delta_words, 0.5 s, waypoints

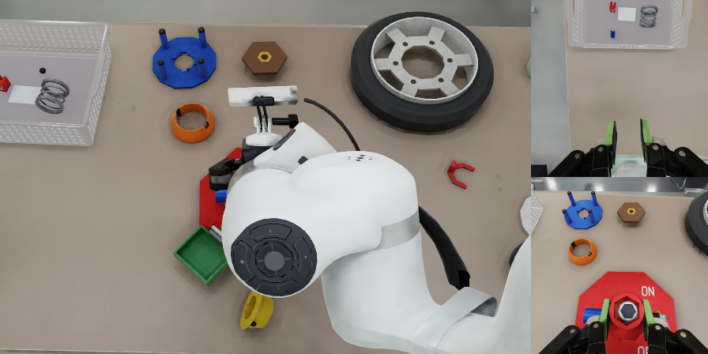R -8 715 410, -4 72 70, 100 1 5, 35. L -431 595 383, 3 96 27, 100 -4 4, 27. Camera 861, -1 88 47, 100 1 0

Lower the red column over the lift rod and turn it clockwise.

R down 3 tipaway 0 close 35 L right 0 tipaway 0 open 1
